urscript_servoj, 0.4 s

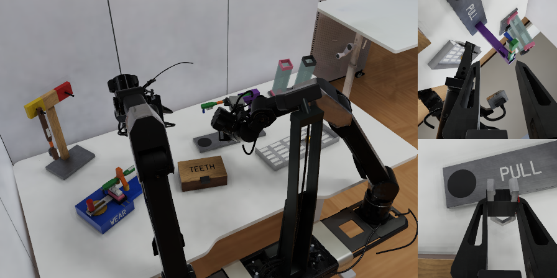R joints 55 124 -97 33 -48 61, 362 -25 96, 78 -15 -61, -28 -95 -11, 27. L joints -8 112 -104 45 -44 -81, 401 151 187, 30 -75 -59, 73 -23 65, 35. Camera -504 504 922, 68 -36 -65, -48 -88 -1
servoj([0.9659, 2.1676, -1.6971, 0.5737, -0.8315, 1.0653]) # right
rq_move(183) # right
servoj([-0.1429, 1.9470, -1.8069, 0.7799, -0.7711, -1.4189]) # left
rq_move(163) # left

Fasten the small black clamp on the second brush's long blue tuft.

servoj([0.9644, 2.2350, -1.5846, 0.1041, -0.9748, 0.7485]) # right
rq_move(215) # right
rq_move(159) # left
